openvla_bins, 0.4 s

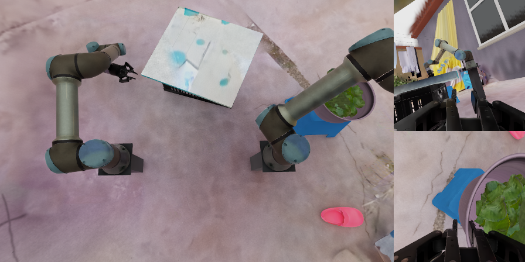R 933 -303 1165, -20 43 88, -71 55 -43, 22. L -390 -344 1315, 89 33 -32, -34 94 4, 29. Camera 1465, 0 -25 -97

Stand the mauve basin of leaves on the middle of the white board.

127 131 134 128 128 128 65 128 128 128 128 128 128 84
